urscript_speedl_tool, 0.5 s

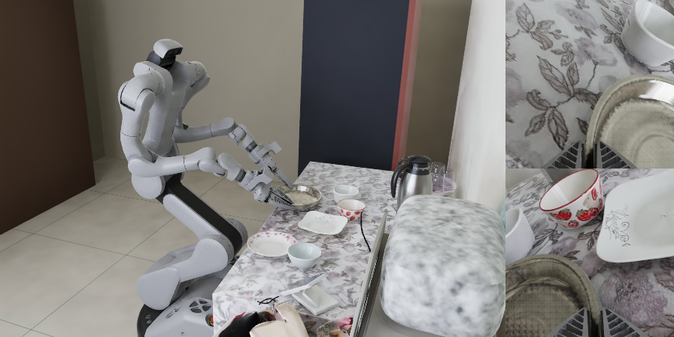R 156 820 1804, 83 56 6, -23 43 -87, 9. L 175 822 2025, 70 66 -25, 8 -43 -90, 9. Base. Camera 865, 0 34 94, 100 0 0

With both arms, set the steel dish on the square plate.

speedl(in_tool([0.154, 0.092, -0.037, -0.15, 0.09, 0.13]), a=5) # right
rq_move(255) # right
speedl(in_tool([0.046, 0.190, 0.031, -0.13, -0.08, 0.12]), a=5) # left
rq_move(255) # left
set_base([0.000, 0.000, 0.000])
